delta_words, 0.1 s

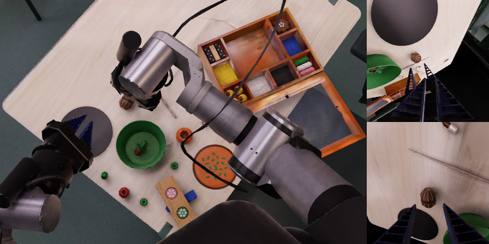R -129 1051 353, -22 96 15, 81 27 -52, 51. L -218 976 272, 20 64 74, -60 -51 61, 19. Camera 1105, 0 96 27, 100 0 0

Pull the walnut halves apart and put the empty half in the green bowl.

R right 0 tipaway 0 close 1 L left 1 down 1 tipaway 0 close 1
